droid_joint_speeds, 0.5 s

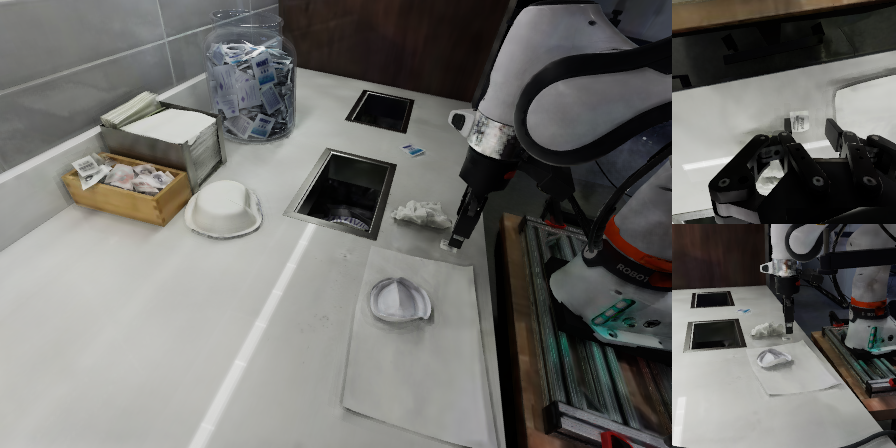R joints -39 -44 62 -173 58 132 -25, 269 35 40, -3 2 -100, 13 99 2, 46. Camera 379 516 416, 17 -73 -66, -94 -32 10

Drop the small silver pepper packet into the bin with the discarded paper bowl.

[-0.09, 0.09, 0.13, 0.01, 0.10, 0.08, -0.04, 0.48]
